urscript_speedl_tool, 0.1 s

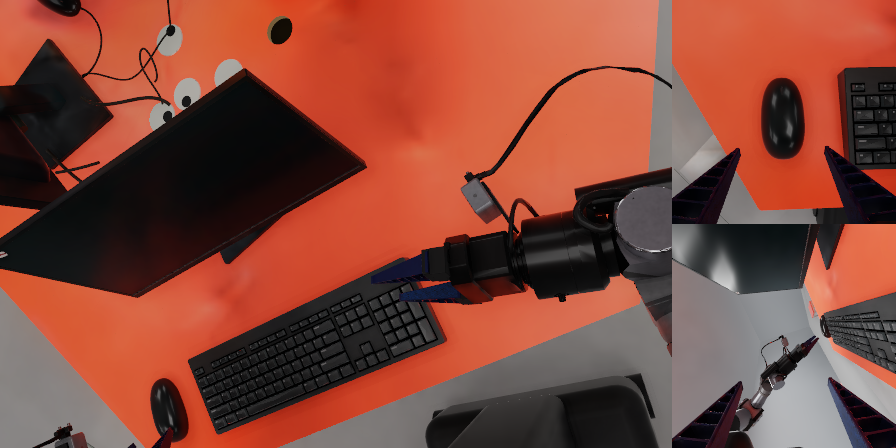R -240 678 -21, -99 2 -12, 5 96 -26, 87. L -710 788 -283, -19 87 45, 91 -1 41, 85. Camera 862, -42 90 8, 91 42 0

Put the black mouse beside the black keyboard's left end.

speedl(in_tool([0.000, 0.000, 0.000, 0.00, 0.00, 0.00]), a=5) # right
rq_move(39) # right
speedl(in_tool([0.011, 0.003, -0.057, 0.00, 0.00, 0.00]), a=5) # left
rq_move(41) # left
